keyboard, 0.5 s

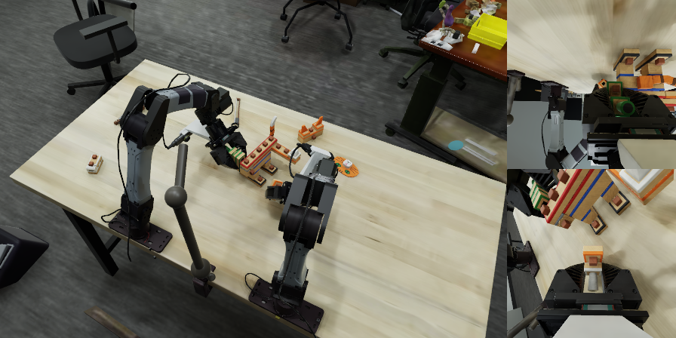R 65 1017 719, -64 63 44, 76 60 24, 31. L -46 979 822, 52 73 -43, 64 0 77, 31. Camera 1064, 0 78 63, 100 0 0

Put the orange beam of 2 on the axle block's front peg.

R> a9 f3 w6 i25 q15 l13 x31 L> x31
